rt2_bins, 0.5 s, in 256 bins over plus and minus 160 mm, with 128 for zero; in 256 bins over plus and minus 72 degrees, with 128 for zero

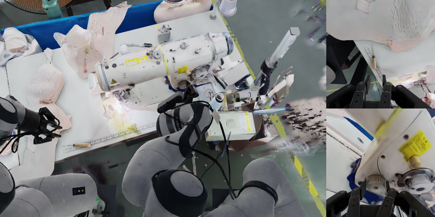R 482 -80 80, 93 -3 -36, 24 -69 69, 49. L 252 399 130, 1 -46 -89, 100 2 0, 30. Camera -45 12 1139, 37 -1 -93, 3 -100 2

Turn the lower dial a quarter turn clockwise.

0 128 129 127 115 124 129 102 128 128 128 128 128 128 168
